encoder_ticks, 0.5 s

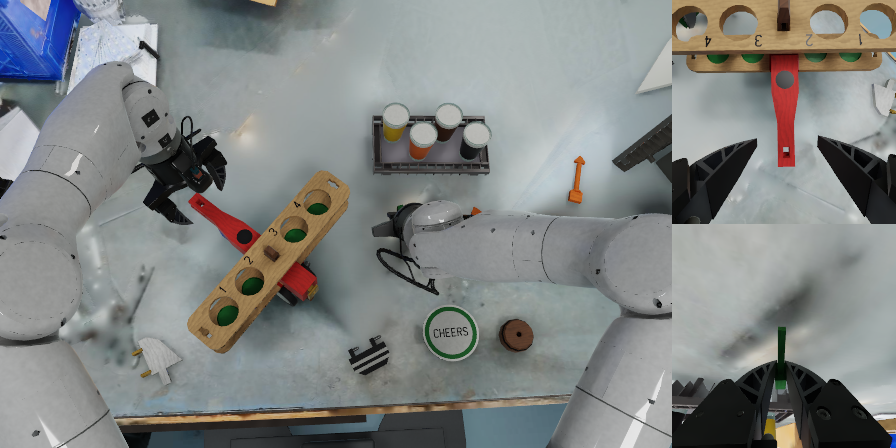R joints 18 -60 -57 -102 -40 -1 30, 499 -139 38, 49 9 -87, -19 98 0, 11. L joints -23 -66 58 -58 -51 -32 -71, 495 219 142, -18 -20 -96, -76 65 1, 85. Camera 120 6 1026, 34 -2 -94, -5 -100 0
2256,1368,1399,888,1596,2033,2394,11,1783,1297,2713,1393,1464,1679,1238,85

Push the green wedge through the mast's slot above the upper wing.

2256,1368,1399,888,1596,2033,2394,0,1788,1295,2716,1374,1485,1692,1269,47
